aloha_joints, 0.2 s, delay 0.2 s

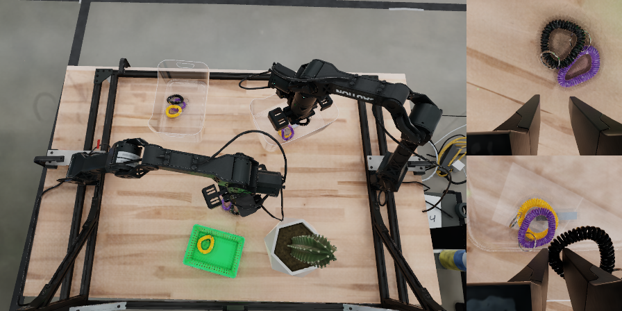R joints -31 107 83 -69 0 32, 172 -182 97, -2 -2 -100, 45 -89 1, 11. L joints -6 137 125 -78 0 60, -51 1 82, 1 -2 -100, -41 91 -2, 21. Camera -214 21 981, 29 -1 -96, 1 -100 1
[-0.098, 2.391, 2.184, -1.359, 0.000, 1.041, 0.26, -0.543, 1.865, 1.440, -1.196, -0.001, 0.552, 0.13]

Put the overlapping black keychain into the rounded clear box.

[-0.150, 2.454, 2.247, -1.316, 0.000, 1.040, 0.28, -0.543, 1.864, 1.440, -1.196, -0.001, 0.552, 0.00]
